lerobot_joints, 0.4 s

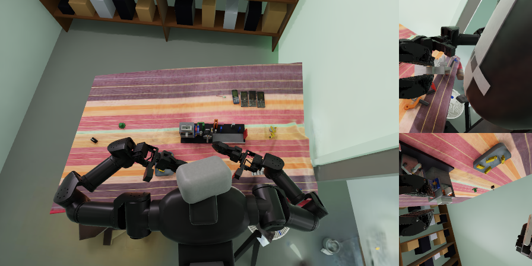R joints 21 -51 13 -113 43 -34 0, 328 -80 197, 49 86 -16, 33 -1 94, 22. L joints -22 76 -43 -128 9 -44 -50, 173 61 317, -35 -83 -43, -42 55 -72, 15. Camera 66 0 1286, 30 0 -96, -5 -100 -2
{"right_j1.pos": 20.6, "right_j2.pos": -50.8, "right_j3.pos": 13.3, "right_j4.pos": -113.3, "right_j5.pos": 43.2, "right_j6.pos": -34.0, "right_j7.pos": -0.4, "right_grip.pos": 24, "left_j1.pos": -21.9, "left_j2.pos": 76.5, "left_j3.pos": -43.1, "left_j4.pos": -127.9, "left_j5.pos": 9.3, "left_j6.pos": -43.9, "left_j7.pos": -49.8, "left_grip.pos": 16}

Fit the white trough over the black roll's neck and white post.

{"right_j1.pos": 22.5, "right_j2.pos": -48.8, "right_j3.pos": 13.4, "right_j4.pos": -112.0, "right_j5.pos": 41.6, "right_j6.pos": -34.7, "right_j7.pos": -4.1, "right_grip.pos": 25, "left_j1.pos": -21.9, "left_j2.pos": 75.0, "left_j3.pos": -43.0, "left_j4.pos": -125.2, "left_j5.pos": 13.3, "left_j6.pos": -43.0, "left_j7.pos": -48.8, "left_grip.pos": 0}
